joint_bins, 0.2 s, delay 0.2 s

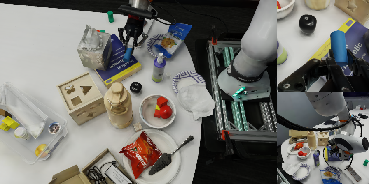R joints -48 22 18 -130 50 123 32, 471 -104 111, 19 71 -68, 97 -24 2, 28. Camera 398 478 848, 2 -45 -89, -100 -5 0

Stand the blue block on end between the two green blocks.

122 122 132 123 145 143 68 1
